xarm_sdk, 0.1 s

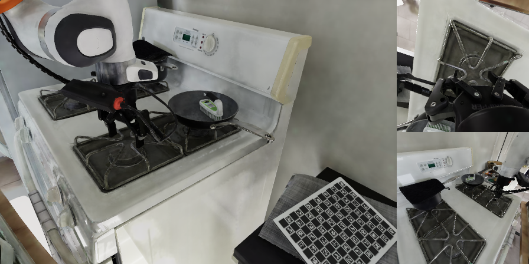R 366 17 33, 0 0 -100, -18 98 0, 88. Camera 62 -462 403, 66 53 -53, 64 -77 4
arm.set_servo_cartesian([365.9, 17.5, 33.3, -180.0, 0.0, -169.8])
arm.set_gripper_position(850)

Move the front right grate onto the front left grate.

arm.set_servo_cartesian([369.3, 19.0, 24.3, -180.3, -0.1, -169.8])
